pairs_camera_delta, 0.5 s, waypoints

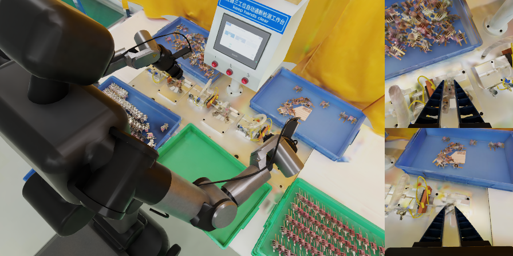R 350 65 1013, 30 -8 95, 88 41 -24, 22. L -52 -247 1196, 45 19 87, 53 73 -43, 22. Camera 959, 0 -50 -86

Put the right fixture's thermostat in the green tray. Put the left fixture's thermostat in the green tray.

R: position x=+0 y=+0 z=+0 rotation rx=+0.5 ry=-0.2 rz=-0.1 grip=-22 | L: rotation rx=+0.0 ry=+0.1 rz=+0.1 grip=-22
